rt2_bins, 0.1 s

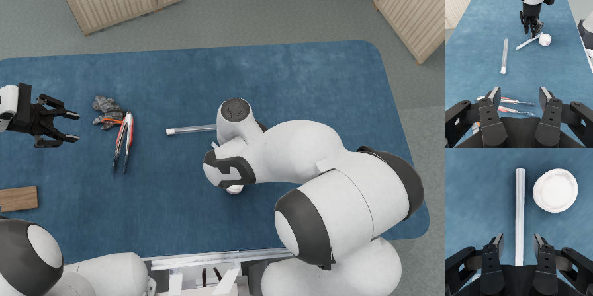R 388 -71 60, -1 0 -100, -71 70 0, 40. L 389 347 287, 9 -70 -71, -99 -11 -1, 52. Camera 15 -27 1162, 34 -1 -94, -1 -100 1

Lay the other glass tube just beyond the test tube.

0 128 128 128 128 128 128 135 128 128 128 128 128 128 99
